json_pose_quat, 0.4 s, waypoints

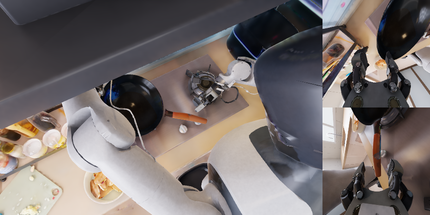R 329 -42 133, -8 83 -55, 55 -42 -72, 69. L 550 329 260, 3 -9 -100, -60 -80 6, 49. Camera 86 281 968, 35 -20 -92, -49 -87 0
{"right": {"position": [0.329, -0.042, 0.133], "rotation": [0.463, -0.836, -0.275, -0.102], "gripper": 0.069}, "left": {"position": [0.550, 0.329, 0.260], "rotation": [0.039, 0.948, -0.314, 0.030], "gripper": 0.049}}

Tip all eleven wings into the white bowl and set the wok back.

{"done": true}
